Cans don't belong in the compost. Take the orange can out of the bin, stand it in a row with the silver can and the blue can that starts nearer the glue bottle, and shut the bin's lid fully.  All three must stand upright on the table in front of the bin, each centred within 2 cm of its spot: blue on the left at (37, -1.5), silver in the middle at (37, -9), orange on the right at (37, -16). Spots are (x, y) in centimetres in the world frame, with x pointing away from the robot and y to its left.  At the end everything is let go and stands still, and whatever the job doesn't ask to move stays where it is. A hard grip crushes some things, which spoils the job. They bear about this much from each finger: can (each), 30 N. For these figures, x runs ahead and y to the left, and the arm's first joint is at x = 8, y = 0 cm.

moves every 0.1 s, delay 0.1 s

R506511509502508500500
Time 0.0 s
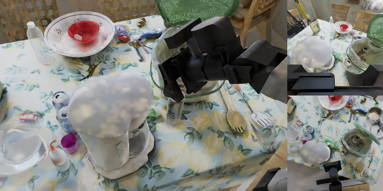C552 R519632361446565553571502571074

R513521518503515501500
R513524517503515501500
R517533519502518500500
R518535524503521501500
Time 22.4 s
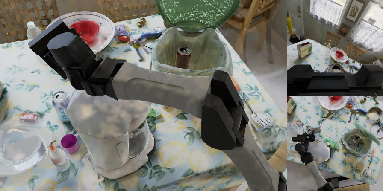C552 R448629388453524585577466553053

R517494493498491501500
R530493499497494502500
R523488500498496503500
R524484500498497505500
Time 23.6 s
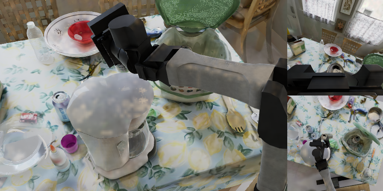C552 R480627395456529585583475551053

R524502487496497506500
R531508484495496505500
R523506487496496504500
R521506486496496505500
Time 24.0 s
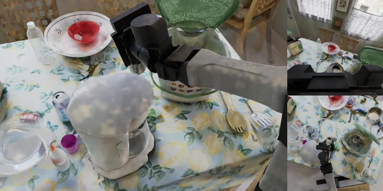C552 R492628395459531586585480548053

R521508483495496506500
R528515479494496505500
R520511483495496504500
R519512482496496504500
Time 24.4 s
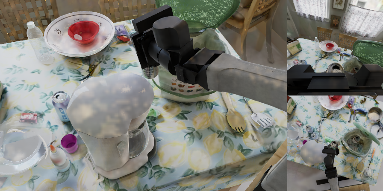C552 R503630394460532586587485546053

R518516479495495504500
R525524474494495504500
R518519479495496503500
R515519479495496503500
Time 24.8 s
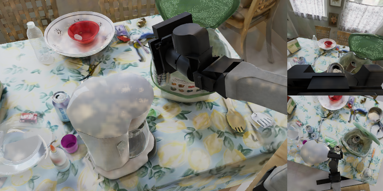C552 R514634390461535585589490545053

R514521477495496503500
R521528474494497503500
R516524478495497502500
R514524479496497503500
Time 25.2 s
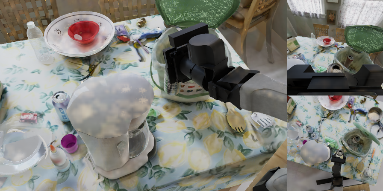C552 R523640386463537585590493543053

R513526478496497503500
R518533474495498502500
R512526479495498502500
R510527480496498502500
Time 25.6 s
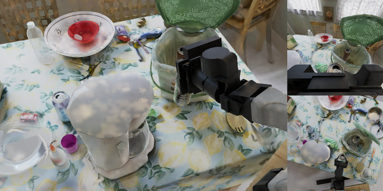C552 R531647381465540585592495540053

R510529479496498502500
R516538475495499502500
R510531479495498501500
R508531482496498502500
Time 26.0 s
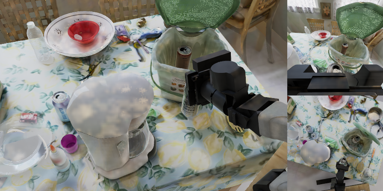C552 R538655376469543585593497536053

R506532482497498502500
R511540479497499502500
R507533482497498502500
R503531486498498502500
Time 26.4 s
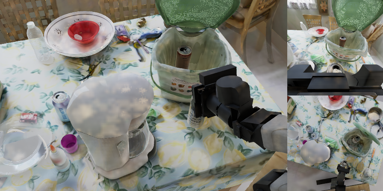C552 R544666372472546584594498533053

R499526490500497503500
R498528490500497503500
R497526491498497502500
R495524492498496502500
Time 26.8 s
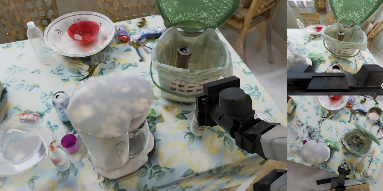C552 R547673370473546585595499531053

R493521493499496502500
R494521493499495502500
R494521492498495501500
R493517492498495501500
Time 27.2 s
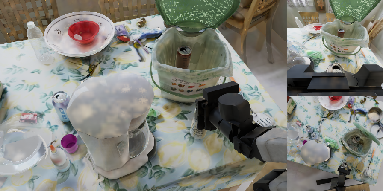C552 R547677370474546585595499530053

R492515492499495501500
R493516491498495501500
R493519490498495500500
R494519490497495500500
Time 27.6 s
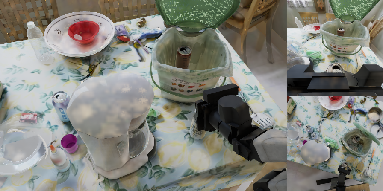C552 R547679371474545585595500530053

R493516490497495500500
R493511490498495501500
R493509490498495501500
R494511489497495500500
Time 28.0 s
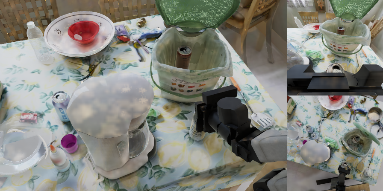C552 R547681371473545586595500530053

R494512488497495500500
R495511490497495500500
R496507493498497500500
R495502497
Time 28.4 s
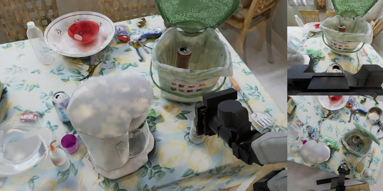C552 R547683369472546584595501531053

R497501498
R498501498
R500501499
hold
